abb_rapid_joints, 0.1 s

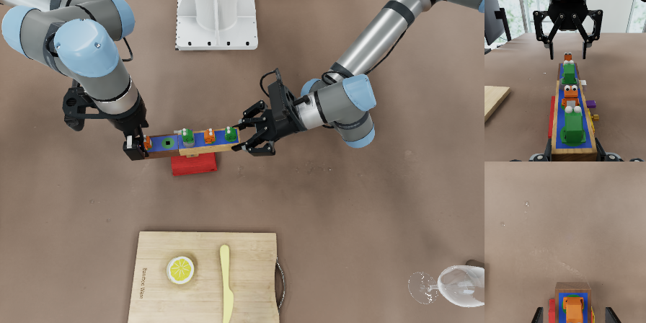R joints 41 -55 95 -92 118 -214, 500 -175 129, 0 4 -100, -100 -6 0, 74. L joints -36 -131 -55 -192 -119 -10, 484 37 98, 6 -86 -51, -100 -7 -1, 49. Camera 848 10 803, -39 5 -92, 5 100 4
T_ROB_R: MoveAbsJ [40.9,-54.5,95.4,-92.2,117.6,-214.2], vmax, fine, tool0;
T_ROB_R: g_MoveTo 74.2;
T_ROB_L: MoveAbsJ [-35.6,-131.1,-54.8,-191.8,-119.1,-10.2], vmax, fine, tool0;
T_ROB_L: g_MoveTo 49.0;

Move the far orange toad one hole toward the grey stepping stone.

T_ROB_R: MoveAbsJ [40.8,-54.5,95.3,-92.2,117.6,-214.2], vmax, fine, tool0;
T_ROB_R: g_MoveTo 69.7;
T_ROB_L: g_MoveTo 8.6;
